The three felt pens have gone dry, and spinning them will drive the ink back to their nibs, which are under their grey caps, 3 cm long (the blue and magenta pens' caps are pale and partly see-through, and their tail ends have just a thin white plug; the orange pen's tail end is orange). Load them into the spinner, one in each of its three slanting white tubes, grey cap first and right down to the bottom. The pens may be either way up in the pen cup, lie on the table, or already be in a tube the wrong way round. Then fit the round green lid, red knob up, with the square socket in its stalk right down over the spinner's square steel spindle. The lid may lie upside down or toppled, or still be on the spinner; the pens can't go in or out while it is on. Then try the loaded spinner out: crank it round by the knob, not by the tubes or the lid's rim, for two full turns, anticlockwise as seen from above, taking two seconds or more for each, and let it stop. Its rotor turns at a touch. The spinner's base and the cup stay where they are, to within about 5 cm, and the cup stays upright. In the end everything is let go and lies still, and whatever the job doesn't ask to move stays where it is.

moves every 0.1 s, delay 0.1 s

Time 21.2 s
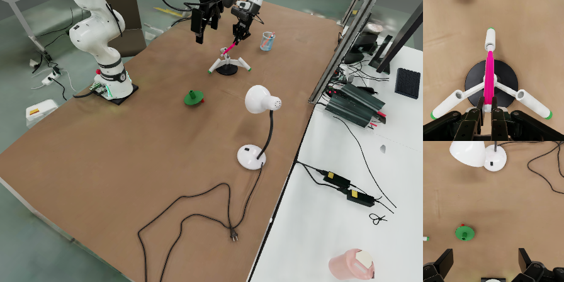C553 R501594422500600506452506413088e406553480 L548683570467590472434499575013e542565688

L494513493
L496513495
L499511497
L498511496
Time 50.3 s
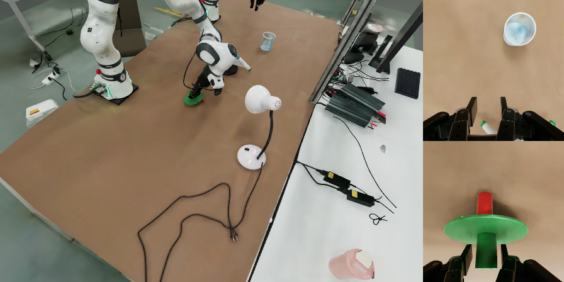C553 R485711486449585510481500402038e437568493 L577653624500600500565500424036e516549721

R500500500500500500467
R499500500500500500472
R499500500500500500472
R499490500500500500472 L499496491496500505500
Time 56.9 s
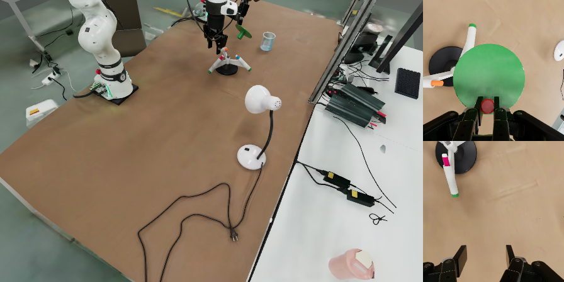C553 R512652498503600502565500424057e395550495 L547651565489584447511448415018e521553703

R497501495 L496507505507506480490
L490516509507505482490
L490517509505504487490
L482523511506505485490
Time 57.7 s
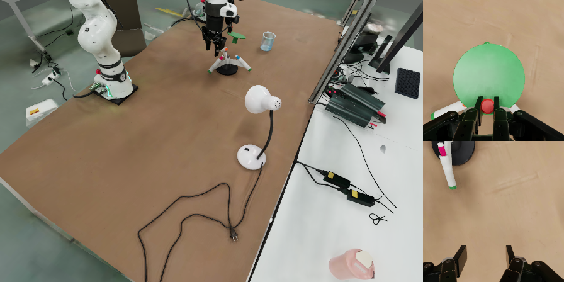C553 R511653496500600500566500425057e395550495 L537666573525590463471471409018e518554700

L488532493501500496490
L503520490
L502514493
L498504497
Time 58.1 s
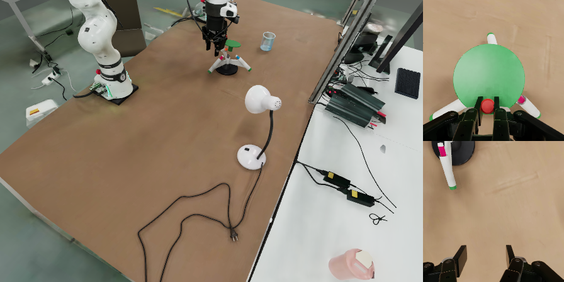C553 R511653496500600500566500425057e396550495 L532678572530589466468476408018e518557693

L499499498
hold
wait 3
L500502499500501499490
L499505498
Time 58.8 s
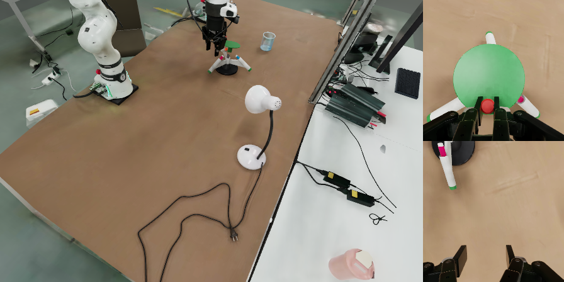C553 R511653496500600500566500424057e396550495 L532679571531589466467476409018e518557691

L498507496500502500490
L497507494
L498506494
L498506494
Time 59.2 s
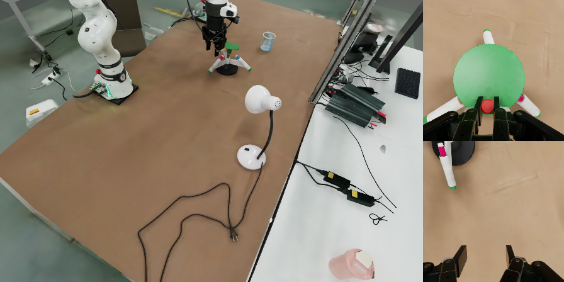C553 R511653496500600500566500424057e396550495 L531681570530589465465477409018e519558689

L498506494501500500490
L498506494503500499490
L499505495506500498490
L498506496509500497490
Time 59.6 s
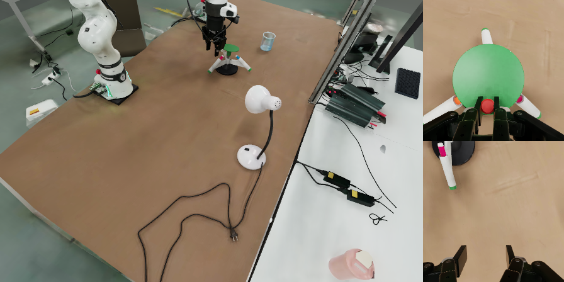C553 R511653496500600500566500424057e396550495 L531683568532589468465479409018e519560686

L498507496510500497490
L499507495510500498490
L499507496508500498490
L499506497506500498490
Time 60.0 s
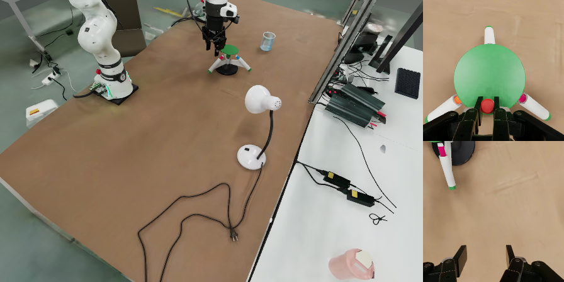C553 R511653496500600500566500425057e396550495 L530685567536591479464493407018e518563681

L499507497505500498490
L500506497504500499490
L500503498
L500502500
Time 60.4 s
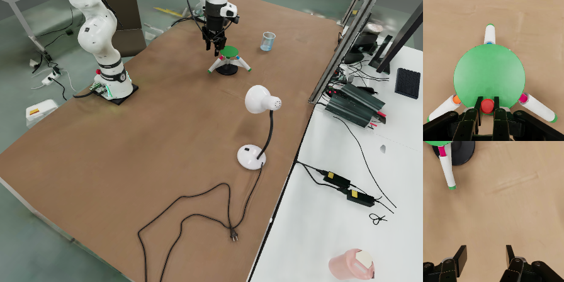C553 R511653496500600500566500425057e396550495 L529687566538591485464500407018e518566677

L500502500
L500502500
L500502500
L500502500
L500502500
L500502500
L500502498
L499502497
L498502492
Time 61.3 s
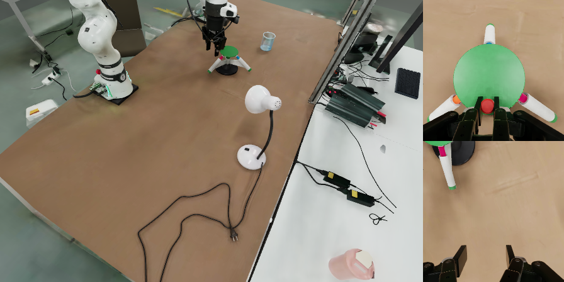C553 R511653496500600500566500425057e396550495 L529687566538591485464500407018e518566677

L497502488
L500502482
L502502479
L508502478
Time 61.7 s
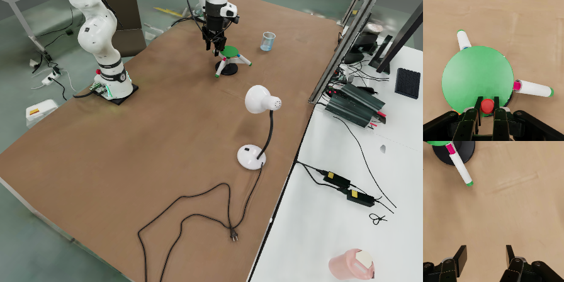C553 R511653496500600500566500425057e396550495 L529687560538591485464500407018e518569674

L513502479
L519501483
L523501487
L525501494
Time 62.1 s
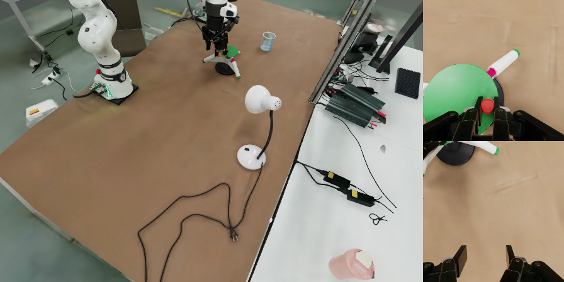C553 R511653496500600500566500425057e396550495 L535687552538591485464500407018e520573669

L525501499
L523501507
L522501511
L519501517
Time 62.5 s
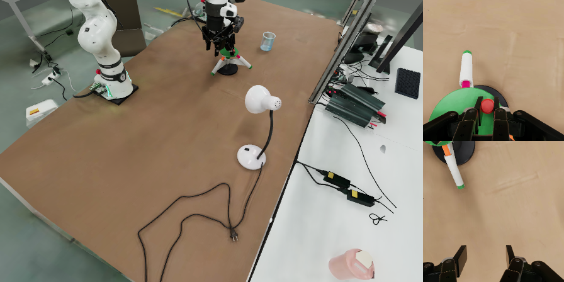C553 R511653496500600500566500425057e396550495 L545687552538592486464500407018e523574669

L516501522
L510501526
L505501528
L497501528
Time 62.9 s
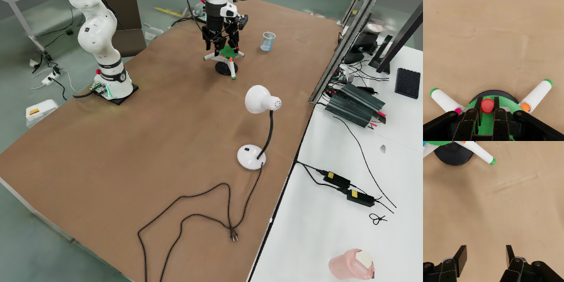C553 R511653496500600500566500425057e396550495 L551687560537592485464500407018e525569674

L491501528
L484501524
L479502521
L475502514
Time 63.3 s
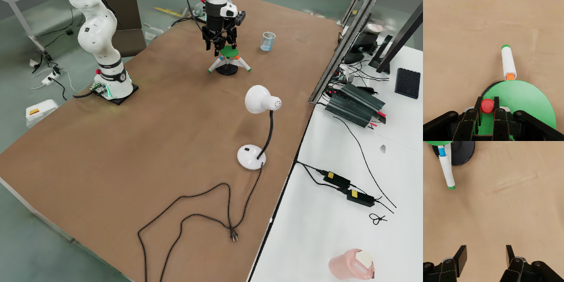C553 R511653496500600500566500425057e396550495 L547687570538591485464500407018e523564680

L473502509
L472502501
L472503495
L476503488
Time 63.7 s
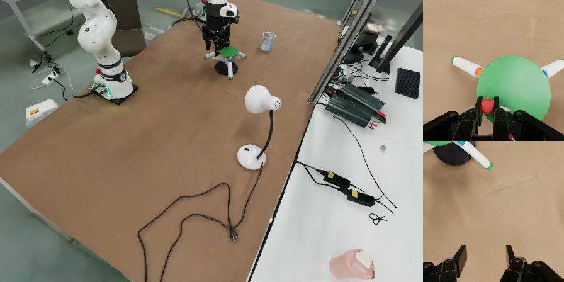C553 R511653496500600500566500425057e396550495 L537687572538591485464500407018e520563682

L479502483
L485502478
L490502475
L498502474
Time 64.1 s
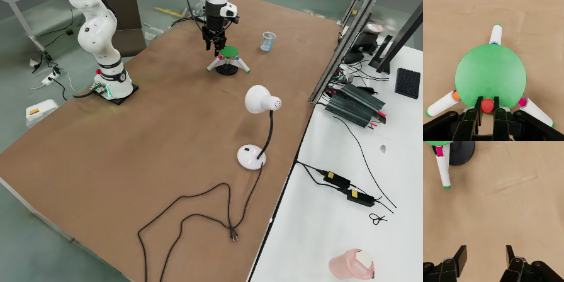C553 R511653496500600500566500425057e396550495 L529687565538591485464500407018e518566677

L503502474
L511502476
L515502478
L521502484
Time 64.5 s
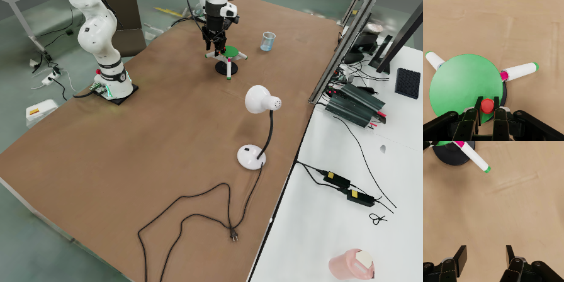C553 R511653496500600500566500425057e396550495 L532687555538591485464500407018e519571670

L523502489
L524501497
L525501501
L523501509
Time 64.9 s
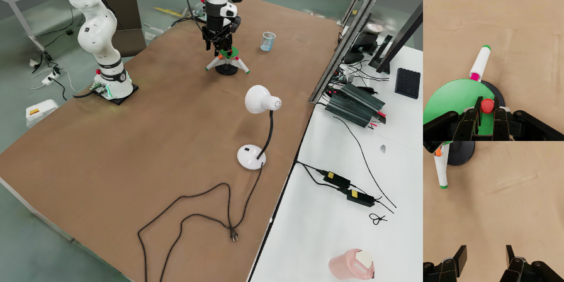C553 R511653496500600500566500425057e396550495 L541687551538591486464500407018e522574668

L521501513
L516501519
L514501523
L507501527
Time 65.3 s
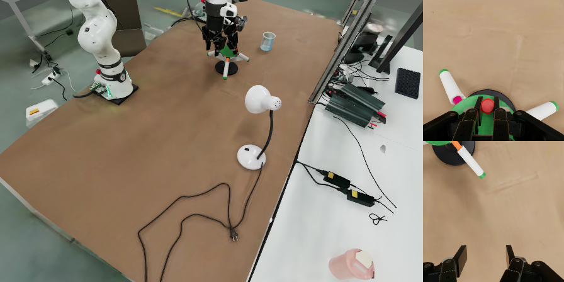C553 R511653496500600500566500425057e396550495 L549688556537592485464500407018e525571672

L502501529
L494501528
L489501527
L482501522
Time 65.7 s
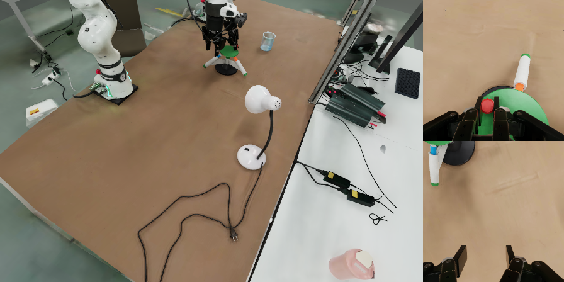C553 R511653496500600500566500425057e396550495 L550687567537592485464500407018e524566678

L478501519
L474502512
L472502507
L472502499
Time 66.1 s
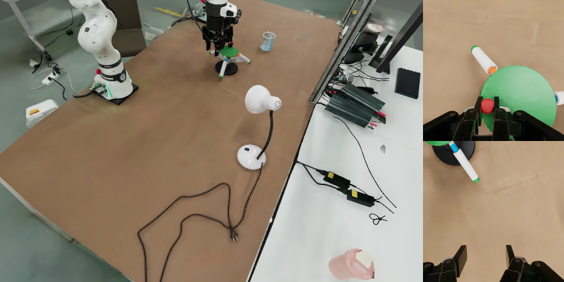C553 R511653496500600500566500425057e396550495 L541687573538591485464500407018e521563682

L473502493
L478502486
L481502481
L487502478
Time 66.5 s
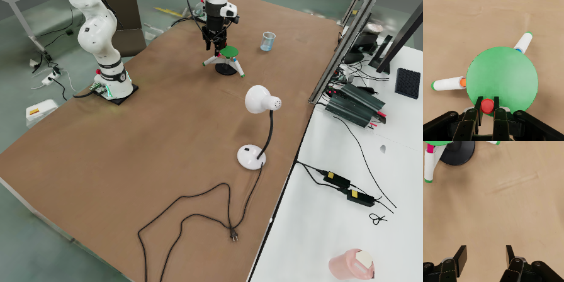C553 R511653496500600500566500425057e396550495 L532687569538591485464500407018e519564680

L492502478
L498502483
L500502486
L501502492
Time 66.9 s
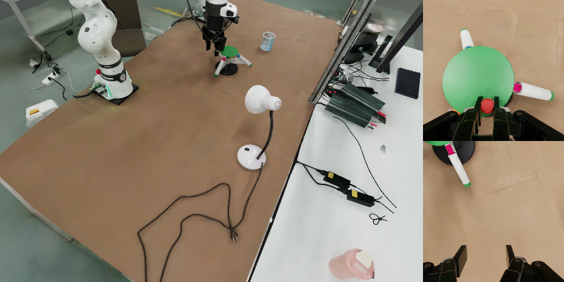C553 R511653496500600500566500425057e396550495 L529687561538591485464500407018e518568674

L501502495
L500502499
L500502500
L500502500
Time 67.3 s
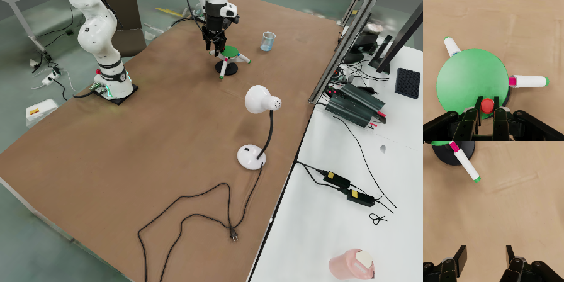C553 R511653496500600500566500425057e396550495 L529687559538591485464500407018e519569673

L500502500
L500502500
L500502501
L500502501
L500502501
L500501501501500500519
L499501501501500500519
L497495502500500500528
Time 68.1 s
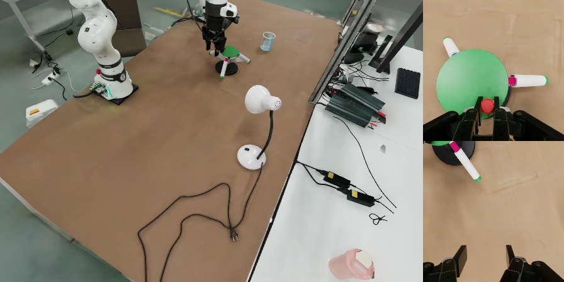C553 R511653496500600500566500425057e396550495 L529688559538591486464500407022e519569673

L494485500499500500520
L490467503500500500512
L488455507
L492452505
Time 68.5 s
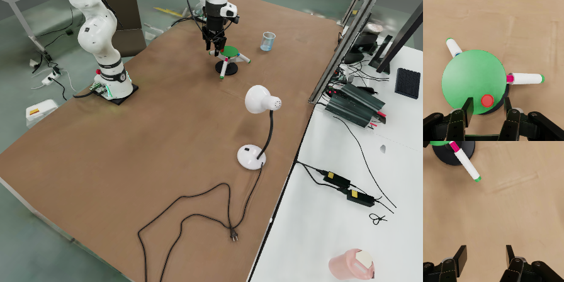C553 R511653496500600500566500425057e396550495 L527680559537592485464500407046e518567676

L498457503
L500474500
L500483500
L498493502
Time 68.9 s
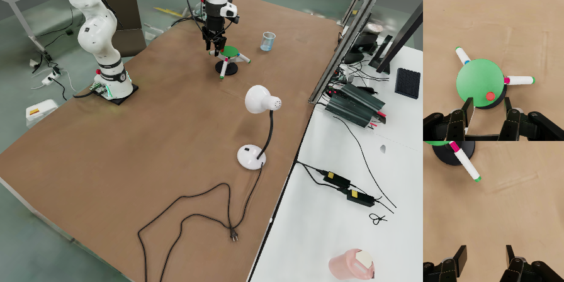C553 R511653496500600500566500425057e396550495 L526665560538592486464500407046e516563682

L499496502
L499498502
L499498501
L499498501
L499498501
hold
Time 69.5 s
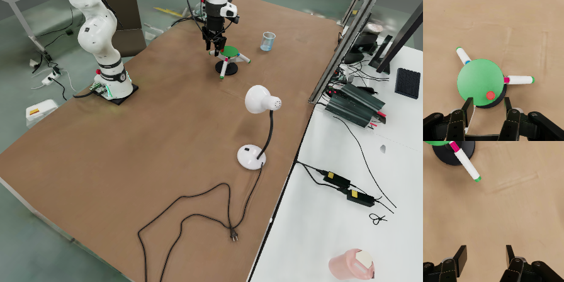C553 R511653496500600500566500425057e396550495 L525664560538592486464500407046e516562682

hold
hold
hold
hold
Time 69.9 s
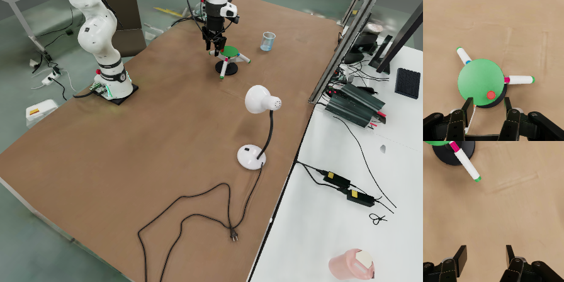C553 R511653496500600500566500425057e396550495 L525664560538592486464500407046e516562682

hold
hold
hold
hold
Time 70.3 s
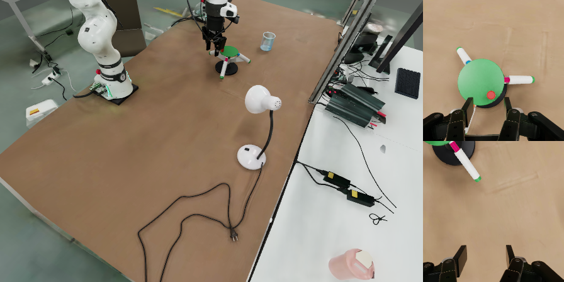C553 R511653496500600500566500425057e396550495 L525663560538592486464500407046e516562682

hold
hold
hold
hold
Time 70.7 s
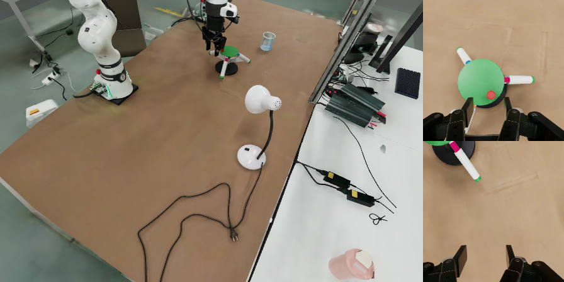C553 R511653496500600500566500425057e396550495 L525663560538592486464500407046e516562682

done
